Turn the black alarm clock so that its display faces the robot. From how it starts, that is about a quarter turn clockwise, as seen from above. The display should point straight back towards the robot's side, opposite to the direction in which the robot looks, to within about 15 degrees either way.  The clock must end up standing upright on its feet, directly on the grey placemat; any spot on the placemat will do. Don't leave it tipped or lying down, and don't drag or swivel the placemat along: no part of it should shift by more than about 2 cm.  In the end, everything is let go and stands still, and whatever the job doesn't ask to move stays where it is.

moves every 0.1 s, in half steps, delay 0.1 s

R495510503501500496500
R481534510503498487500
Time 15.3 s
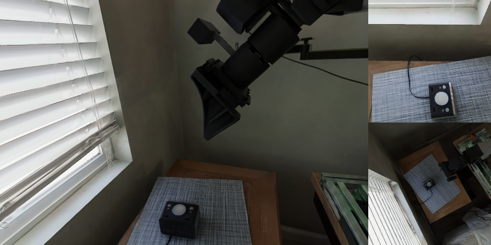C522 R508540337432570523533502594074

R463574518508498473500
R445622526516496455500
R441666528520492441500
R451684526526488435500
R463678526529486437500
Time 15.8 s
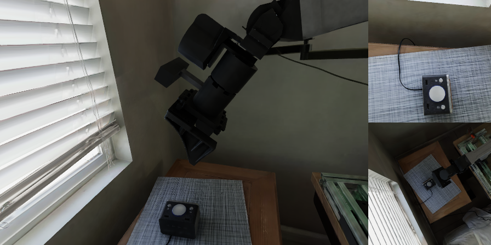C522 R500558339447582524529491595074

R473658524531486444500
R483628522530486454500
R491588519523488467500
R497548516516492482500
R499520513511496491500
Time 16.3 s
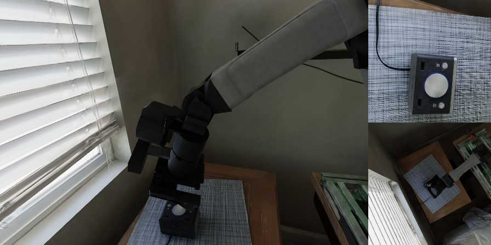C522 R496585341473591532514471595074

R498512509508498494500
R500514506505498494500
R503518503504498493500
R504520501504498493500
R506520500502498491500
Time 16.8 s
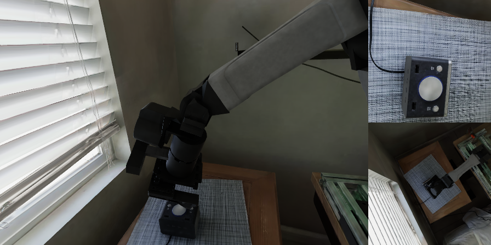C522 R495585342473590535514468594074

R506518500501498493500
R504510501
hold
hold
hold
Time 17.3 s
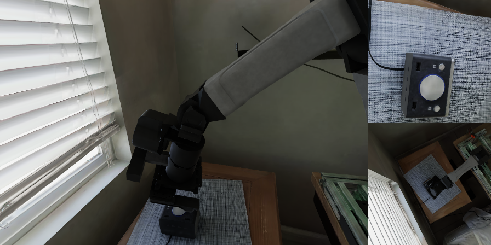C522 R496587342475590535512467594074

R493510505500502503500
R474538514502504507500
R452572527502504513500
R438600536503506518500
R439600542503506521500
R450574539503506521500
R469536526501504517500
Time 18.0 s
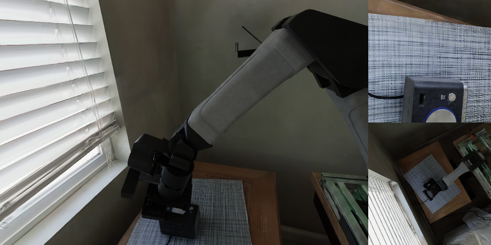C522 R488602346471588537515466593074

R484512512501502511500
R495504506499502507500
R503508503
R507508501
R510510501
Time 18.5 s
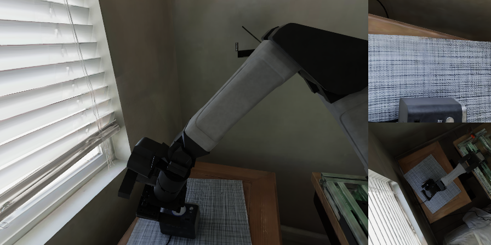C522 R483604348466586539518466592074

R511510502
R513510501
R510508498
R504504496
R498500496
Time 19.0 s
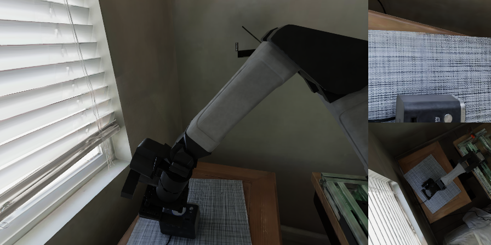C522 R485605349467586539519466592074

R498500496
R498500496
hold
R505500512500504500500
R509498524500506500500
R512498532500508500500
R510498525500506500500
R504500517490504505500
R501502511479502508500
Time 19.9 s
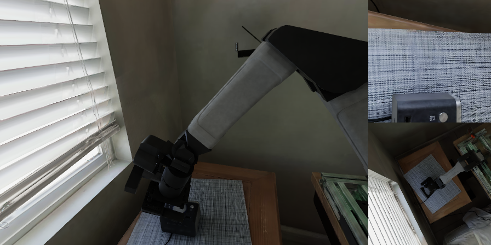C522 R486606352467587538522468592074

R503508508475500510500
R503510505475502507500
R503512500479500506500
R501514496479500506500
R504516496479500503500
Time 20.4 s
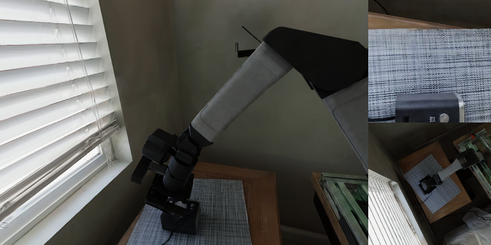C522 R487608354464589526524482595074

R504516496483500501500
R504514496489500501500
R504512496494500498500
R503510497
R504510498
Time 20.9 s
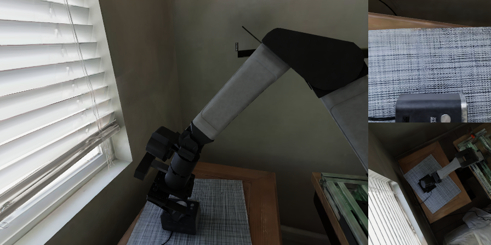C522 R487609353462590520524489596074

R504510498
R503506500
hold
hold
hold
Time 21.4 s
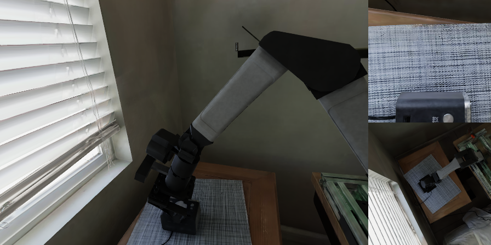C522 R487610353463591519524490597074

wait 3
R500498500500500500478
R499498501500500500478
R499498501500500500484
R499496501501500501484
R499498501501500501484
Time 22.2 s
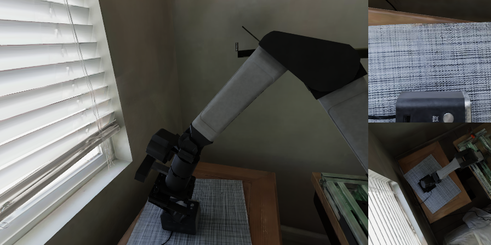C522 R487610353463591519524490596068

R499482501502500504490
R499466501503500508490
R503460497502516507490
R508454494503532505490
R511452491503546505490
R512450489506554505490
R509450490507558507490
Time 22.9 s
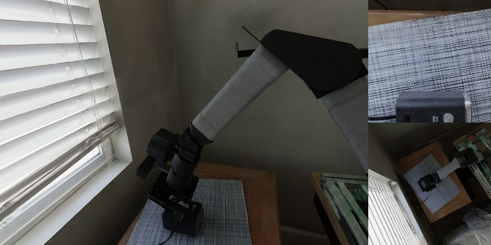C522 R489610352466592521535492593068

R506450490509558508490
R505450494509560508490
R504450496509560508490
R501448499510560509490
R497448497512560511490
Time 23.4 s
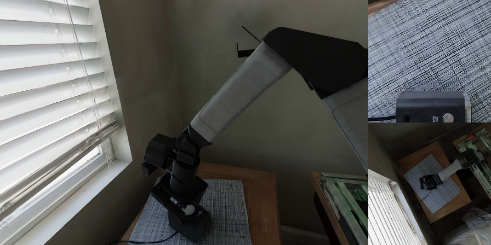C522 R493609349480593531567490574068

R497450497512560511490
R498454496512560508490
R501460496512560508490
R504466496510560506490
R508476494509560505490
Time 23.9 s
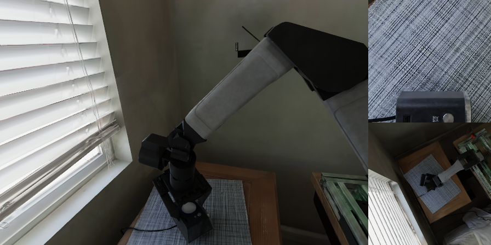C522 R494606347491592539589490545068

R512482492509560502490
R514490491508558499490
R518498489507558498490
R521502489505558497490
R522500487505558497490
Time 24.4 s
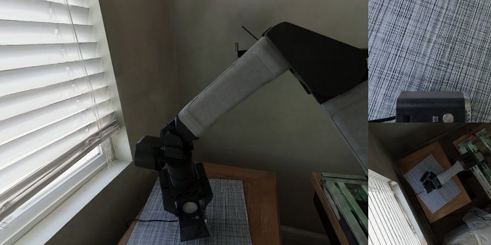C522 R495604346504591540599491511068

R521500489507558498490
R518500489507556498490
R518504489507556498490
R516508488507550498490
R515508489507540498490
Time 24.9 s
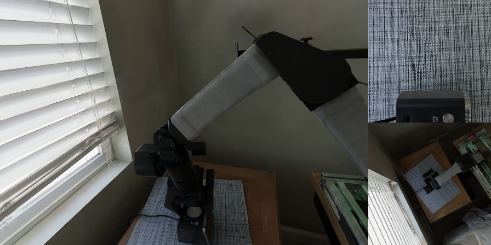C522 R497606344519591537596490475068

R511508491505524497490
R504508493504512496490
R500510494504504496490
R501512493
R501506493
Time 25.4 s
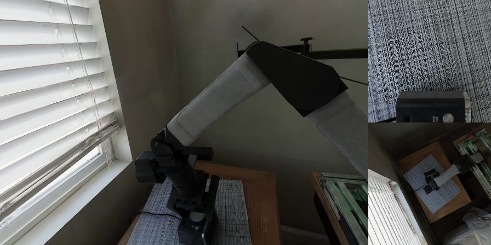C522 R499609344526590535591489461068

R501500493
R500498494
R500498494
R500498494
R500498494
R501498496
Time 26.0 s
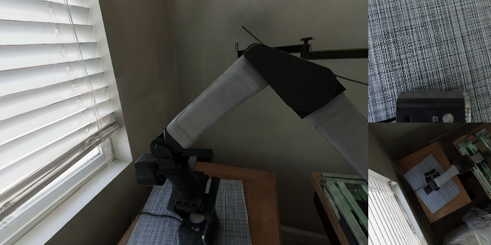C522 R499610343526590535591489461068

hold
R504498504
R503498505
R504498504
R503498503
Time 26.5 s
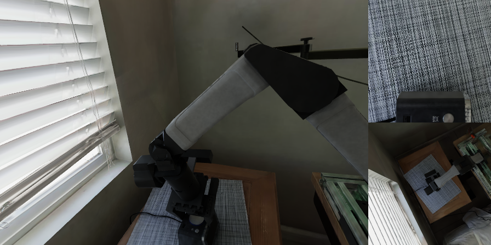C522 R498610343526590536592489462068

hold
hold
hold
R503500500499500499514
R503500500499500499507
R501500499499500499506
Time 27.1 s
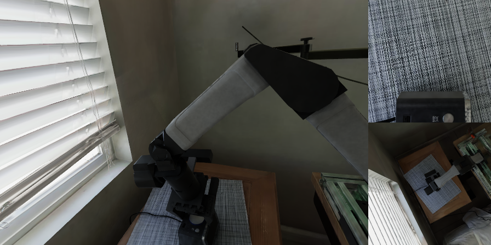C522 R499610343526589536592488462071

hold
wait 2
R487470502501500508500
R478442504504500517500
R479406503504500525500
R479372503508500534500
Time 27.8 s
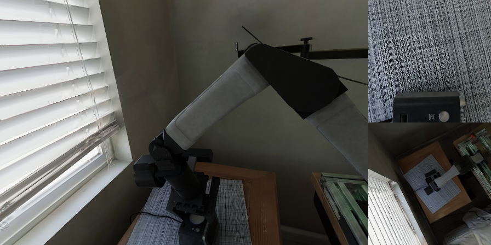C522 R499608343526589537592489462074

R505362497508500534500
R538374488506500529500
R542426486502500515500
R526468491500500506500
R507496495
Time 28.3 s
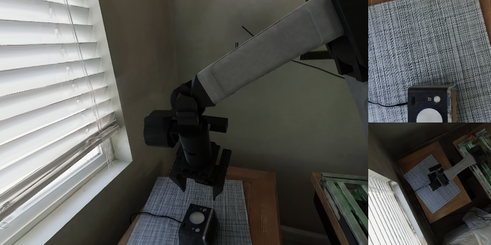C522 R501585342511591541592507462074

R505504497
R505504497
R505504497
R505504497
hold
R497498497
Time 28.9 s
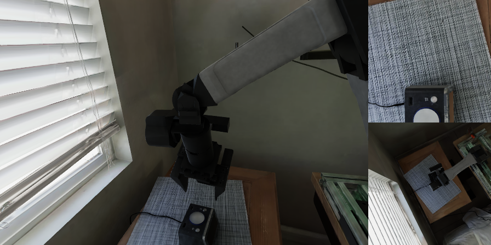C522 R502586342511591541592505462074

R494496500
R494496500
R494496500
R493496499
R494496500
R494496500
R494496500
R494496500
R496496499
R496496499
hold
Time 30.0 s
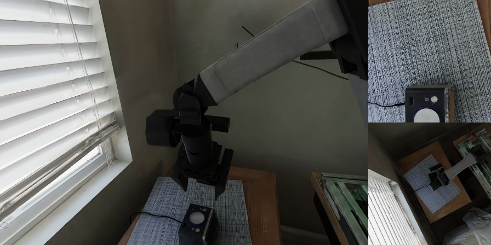C522 R502585342511591541592506462074

hold
hold
hold
hold
hold
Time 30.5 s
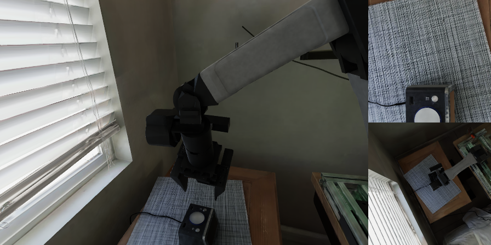C522 R502585342510591541592506462074

done
